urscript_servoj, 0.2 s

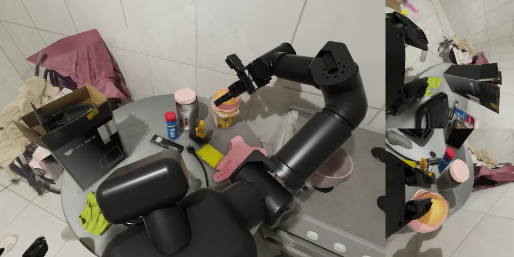R joints 2 -124 11 -96 -114 35 22, 487 -461 174, 53 26 -81, 26 -96 -14, 32. L joints 36 30 94 -159 103 83 0, 270 353 178, 80 -17 -57, -22 -97 -3, 82. Camera -111 20 808, 60 -33 -73, -50 -87 -1
servoj([0.0309, -2.1652, 0.1877, -1.6760, -1.9864, 0.6094, 0.3868]) # right
rq_move(155) # right
servoj([0.6357, 0.5307, 1.6350, -2.7770, 1.7920, 1.4515, 0.0004]) # left
rq_move(0) # left

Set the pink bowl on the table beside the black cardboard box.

servoj([0.0455, -2.1600, 0.1843, -1.6730, -1.9818, 0.6016, 0.3841]) # right
rq_move(157) # right
